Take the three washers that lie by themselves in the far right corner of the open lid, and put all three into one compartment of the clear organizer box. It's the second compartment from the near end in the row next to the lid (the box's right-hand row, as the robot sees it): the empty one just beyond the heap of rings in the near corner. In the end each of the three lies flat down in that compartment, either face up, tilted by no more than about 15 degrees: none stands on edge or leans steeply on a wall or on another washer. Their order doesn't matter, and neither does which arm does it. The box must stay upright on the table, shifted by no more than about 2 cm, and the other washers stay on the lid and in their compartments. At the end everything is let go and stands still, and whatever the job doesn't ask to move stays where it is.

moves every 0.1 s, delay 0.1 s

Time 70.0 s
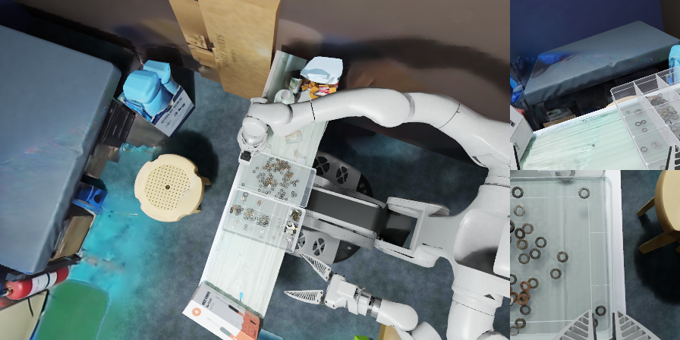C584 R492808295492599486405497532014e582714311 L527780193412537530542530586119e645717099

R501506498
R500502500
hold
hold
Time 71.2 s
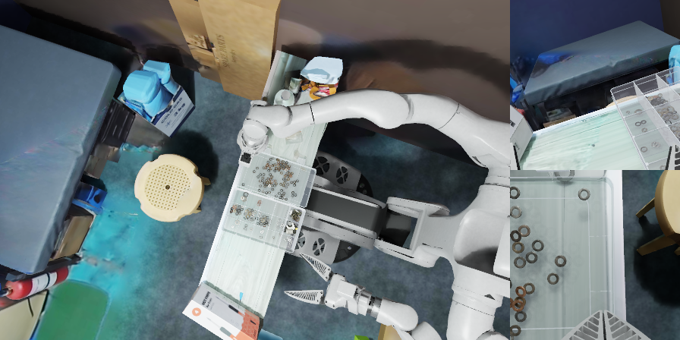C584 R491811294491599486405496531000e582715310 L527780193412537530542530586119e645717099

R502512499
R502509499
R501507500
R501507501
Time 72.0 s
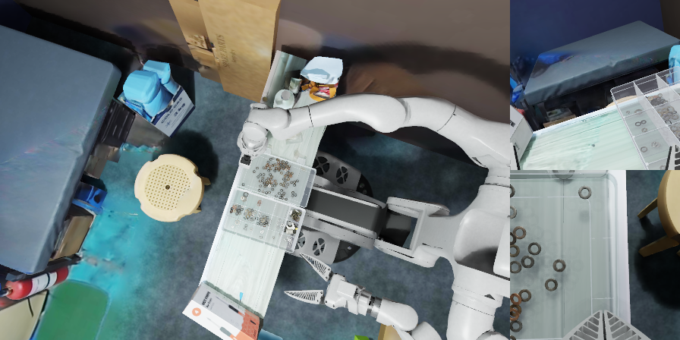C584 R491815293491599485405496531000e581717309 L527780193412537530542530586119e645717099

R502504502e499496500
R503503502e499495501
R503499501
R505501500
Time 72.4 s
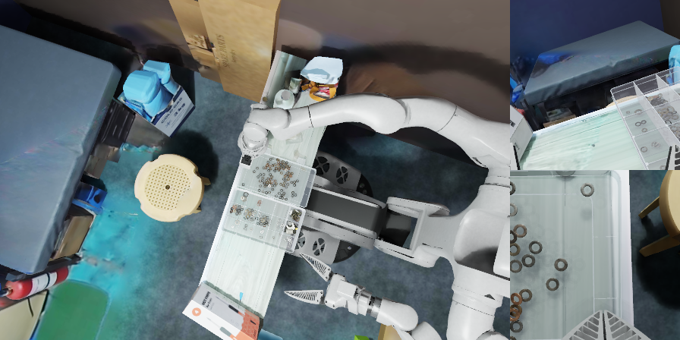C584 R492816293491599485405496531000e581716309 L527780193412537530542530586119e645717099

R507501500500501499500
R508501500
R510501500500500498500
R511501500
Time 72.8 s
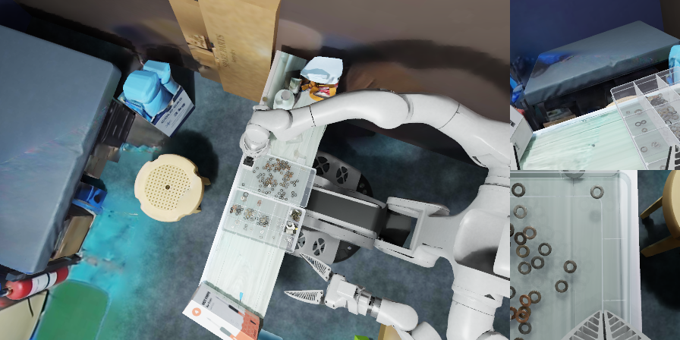C584 R493816292491599485405496531000e582715312 L527780193412537530542530586119e645717099

R511501499
R511501500500501498500
R511501500
R511501500e503490508
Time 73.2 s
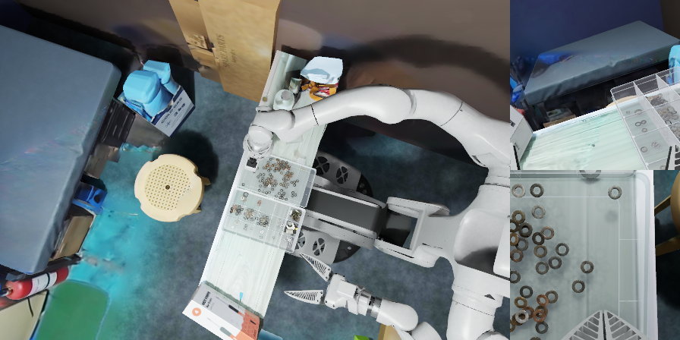C584 R496815291493599485405498530000e583713314 L527780193412537530542530586119e645717099

R511501500e503490508
R510500500
R509501500499501498500
R507501501
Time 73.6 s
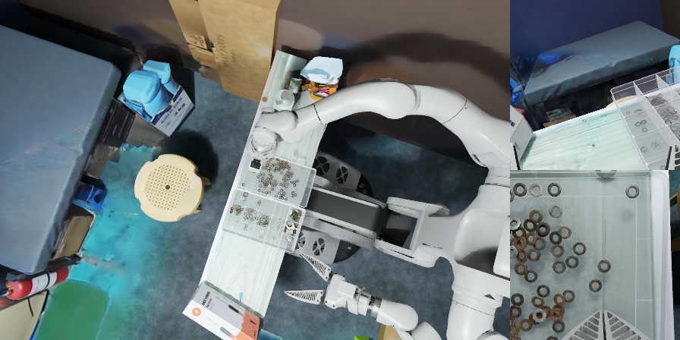C584 R500815290494599485405499530000e584710318 L527780193412537530542530586119e645717099

R505501501
R504501501
R503499502
R502497502
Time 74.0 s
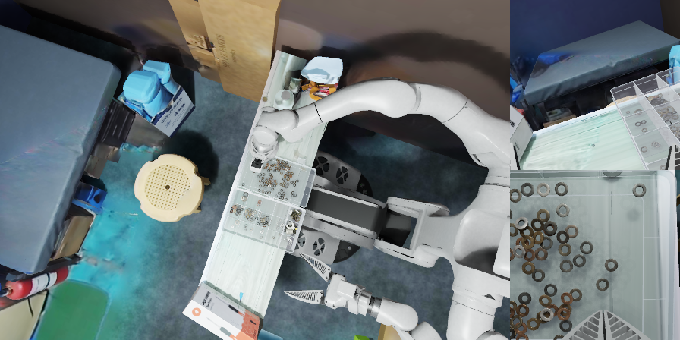C584 R501816290495599484405500530000e585710318 L527780193412537530542530586119e645717099

R501495505
R501495508
R501497508501500500515
R501500507501500500515
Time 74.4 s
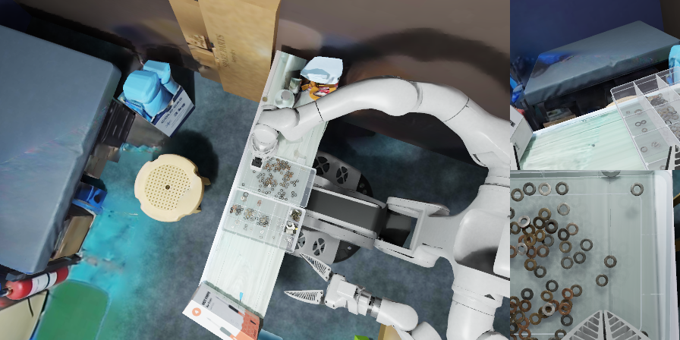C584 R502814291495599484405500531001e585709319 L527780193412537530542530586119e645717099

R500501505500500500513
R500501505
R500501504
R501501503
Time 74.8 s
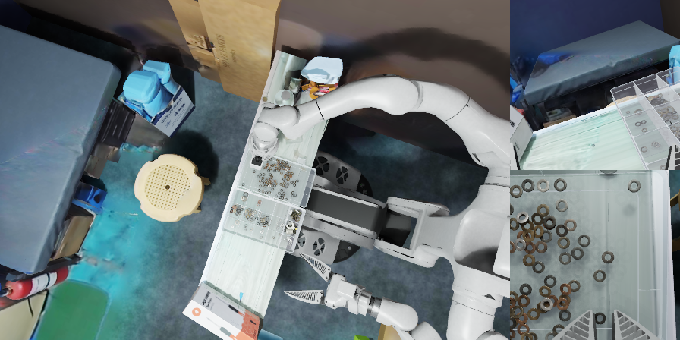C584 R501813291494599484405499531014e585708320 L527780193412537530542530586119e645717099

R501501503
R502501502
R501501502
R501501501
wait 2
R501503500
R502505500
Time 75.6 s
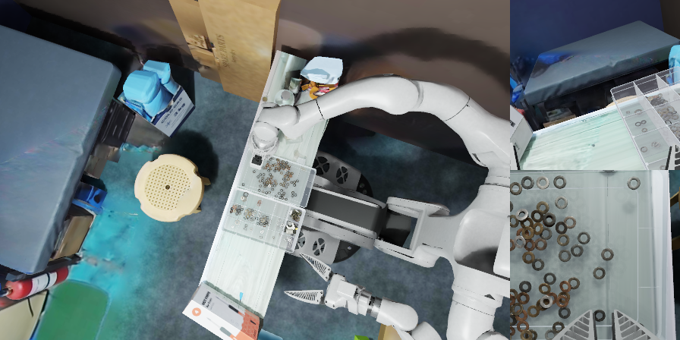C584 R502814292495599484405500531014e586708320 L527780193412537530542530586119e645717099

R502505500
R501505500
R500505500
R500504500
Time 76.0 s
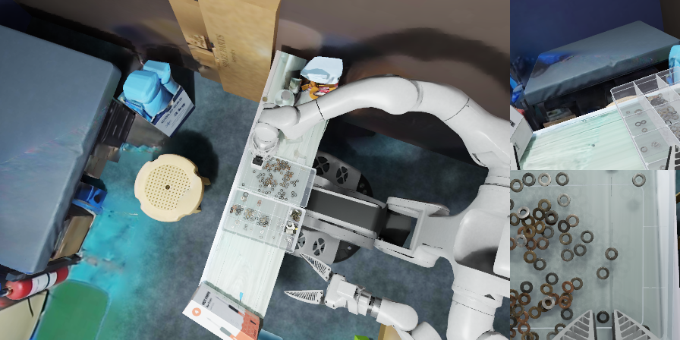C584 R502815292495599484405500530014e586709320 L527780193412537530542530586119e645717099

R499503500
R499502500
R499502500
R499503500
R499502500
R499502500
R499502500
R499502500
R499502500
R499502500
R499502500
R499502500
R499502500
R499502500
R499502500
R499502500
R499502500
R499503500
R499503500
R499503500501500500496
R499503500
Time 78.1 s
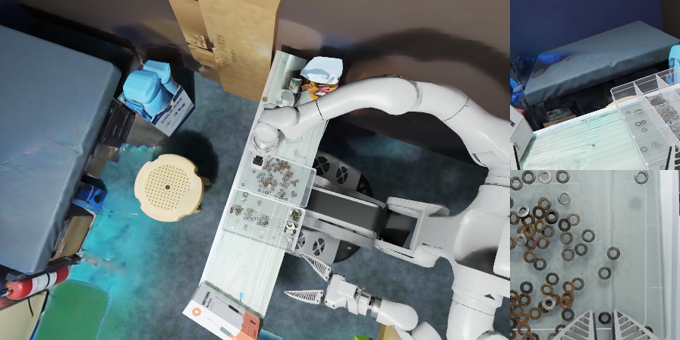C584 R503816292495599484405500531014e586710320 L527780193412537530542530586119e645717099

R499503500
R500501501
R500499501
R500498501
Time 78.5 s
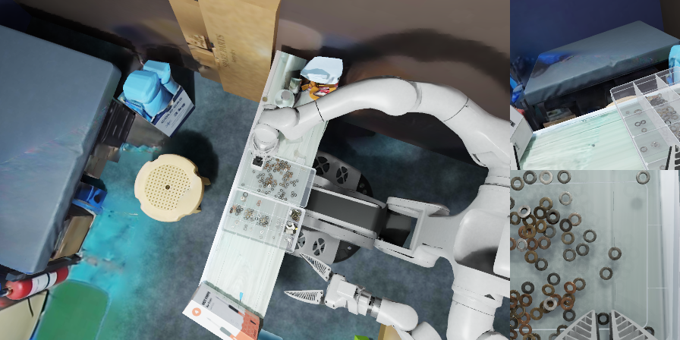C584 R503816291495599484405500530009e585710319 L527780193412537530542530586119e645717099

hold
R499497502
R499495502
R499491502
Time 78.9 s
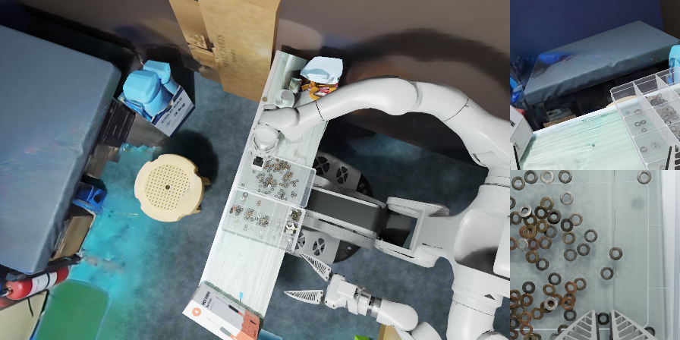C584 R503816291495599484405500530009e586709320 L527780193412537530542530586119e645717099

R499489503
R499487503
R500486503
R500488502
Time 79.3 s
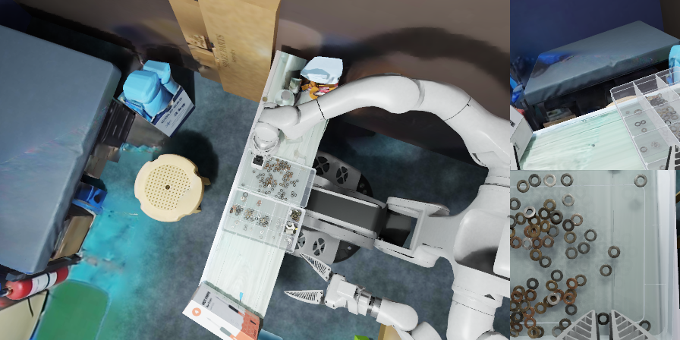C584 R503813292495599485405500530009e586707320 L527780193412537530542530586119e645717099

R499490502
R499494501
R499496501
R500497500
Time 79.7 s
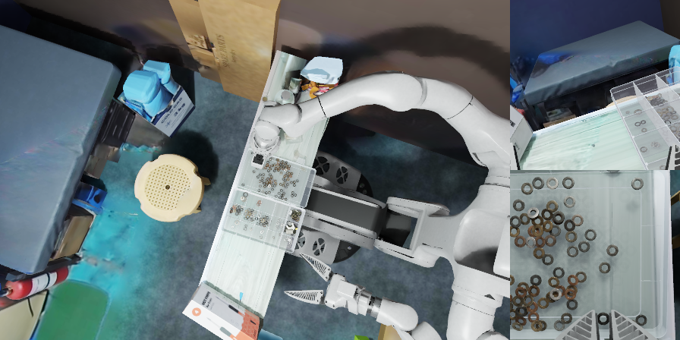C584 R503810293495599485405500530009e586706321 L527780193412537530542530586119e645717099

R500497500
R499498500
R499498500
hold
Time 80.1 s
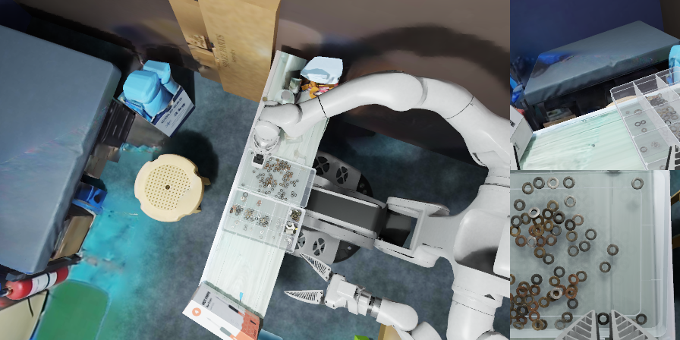C584 R503810293495599485405500530009e586705321 L527780193412537530542530586119e645717099

hold
hold
hold
R501496495
R503492490501500500500
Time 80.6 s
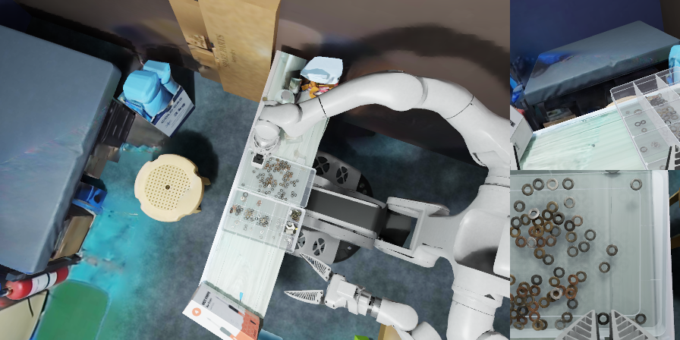C584 R503809293495599485405500531009e586705321 L527780193412537530542530586119e645717099

R506485480502500500500
R507481473502500499500
R510479461503499499500
R512479453504499500500
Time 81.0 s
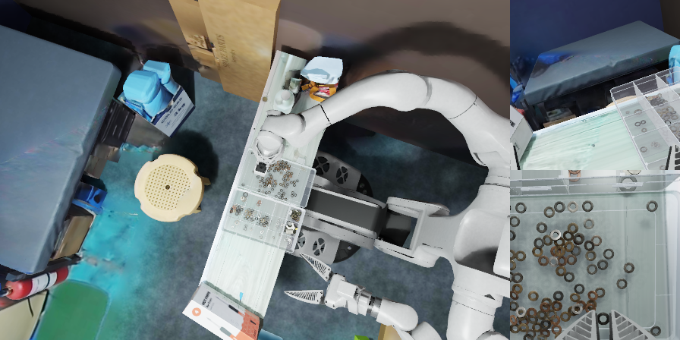C584 R506805285497599488405501531009e585700319 L527780193412537530542530586119e645717099

R516485445505499499500
R517492442505499499500
R518498440506498498500
R519500442506498498500
